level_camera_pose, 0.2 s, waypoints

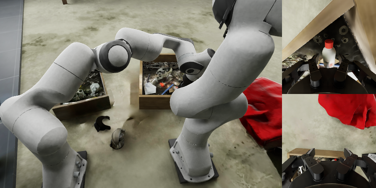R 464 472 803, 0 100 0, 6 0 -100, 85. L 235 720 764, -29 92 26, -60 4 -80, 58. Camera 794, 0 71 71, 100 0 0
R616618451500600500506500400085 L559680441471592526440504420058

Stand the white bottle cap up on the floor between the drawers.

L558680441471592526440503420058
